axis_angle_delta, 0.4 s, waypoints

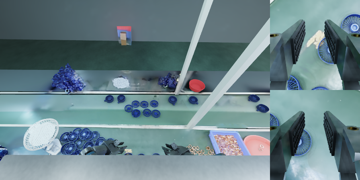R 289 -202 192, 44 24 -86, 46 -89 -1, 26. L 299 86 189, 34 -37 -87, -73 -68 0, 26. Base. Camera 52 1 1056, 66 1 -75, 0 -100 -1

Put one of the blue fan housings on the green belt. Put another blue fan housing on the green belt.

right position: 0.0 0.0 -2.9; rotation: 0.36 0.75 -0.56 0.2; gripper: 2.6
left position: 0.0 0.0 -2.8; rotation: -0.28 0.66 0.70 0.5; gripper: 2.6
base: 0.0 0.0 0.0
